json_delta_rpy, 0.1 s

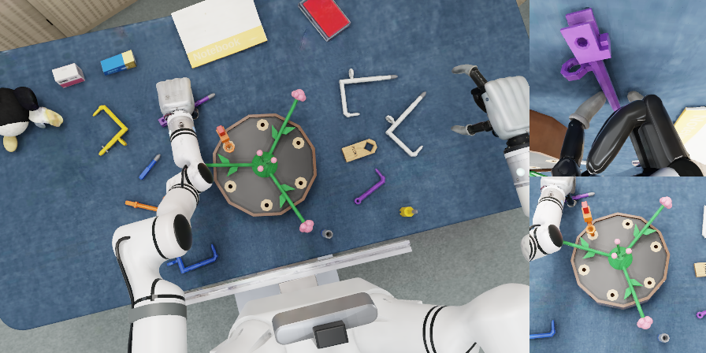R 354 -384 250, 37 58 -73, 91 -5 42, 100, tips -28 71 139, -35 165 137, -30 83 79, -44 83 63, -60 81 54. L 552 155 8, 4 -45 -89, 100 9 0, 26, tips 18 96 122, 42 120 139, 32 81 77, 43 81 61, 56 86 48. Camera 225 42 1008, 10 -2 -99, -24 -97 0

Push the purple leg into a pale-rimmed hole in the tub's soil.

{"left": {"position": {"x": -0.7, "y": 0.2, "z": -0.4}, "grip": 0.25}}
